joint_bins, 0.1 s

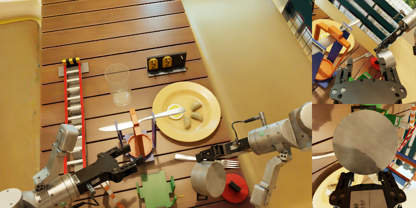R joints 97 72 -115 -125 -27 -30 25, 309 -92 141, 12 65 -75, -3 76 65, 39. L joints 16 22 -16 -129 -33 59 -58, 323 99 214, 39 -89 -24, -73 -45 51, 51. Camera 113 78 809, 49 -9 -87, -18 -98 0

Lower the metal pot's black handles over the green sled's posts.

127 133 129 128 120 126 118 97 127 128 134 130 127 129 127 187
